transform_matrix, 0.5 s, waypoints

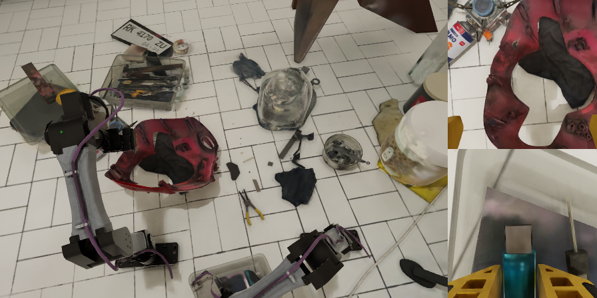R -146 91 54, 29 17 -94, 55 -83 2, 23. L 274 359 310, 46 1 -89, 3 -100 0, 93. Camera -164 49 984, 50 -2 -87, -7 -100 -2
right matrix: 0.781 0.552 0.291 -0.146 0.525 -0.833 0.172 0.091 0.338 0.018 -0.941 0.054; gripper: 0.023
left matrix: 0.885 0.032 0.464 0.274 0.029 -0.999 0.014 0.359 0.464 0.001 -0.886 0.310; gripper: 0.093

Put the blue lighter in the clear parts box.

right matrix: 0.781 0.552 0.291 -0.146 0.525 -0.833 0.172 0.091 0.338 0.019 -0.941 0.054; gripper: 0.033
left matrix: 0.885 0.032 0.464 0.274 0.029 -1.000 0.013 0.359 0.464 0.001 -0.886 0.310
